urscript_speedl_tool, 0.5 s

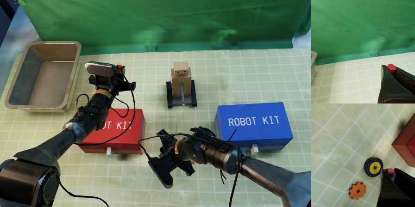R -32 765 251, -37 91 20, -56 -39 73, 17. L -172 675 513, 23 30 93, 97 0 -24, 11. Camera 851, -7 87 49, 100 8 0

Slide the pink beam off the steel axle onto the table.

speedl(in_tool([-0.080, -0.001, 0.038, 0.45, -0.24, -0.50]), a=5) # right
rq_move(255) # right
speedl(in_tool([0.000, 0.000, 0.000, 0.00, 0.00, 0.00]), a=5) # left
rq_move(255) # left
